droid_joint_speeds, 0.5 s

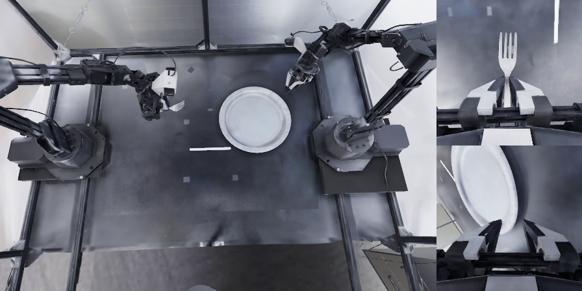R joints -77 7 41 39 67 -49, 201 -294 60, -42 48 -77, 48 -60 -64, 35. L joints 26 -5 40 -18 37 42, 127 140 91, -1 -35 -94, -100 3 0, 4. Camera -272 -24 870, 31 -1 -95, -3 -100 0

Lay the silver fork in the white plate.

[0.00, 0.00, 0.00, 0.00, 0.00, 0.00, 0.43, -0.16, 0.28, -0.36, 0.14, 0.05, -0.34, 1.00]
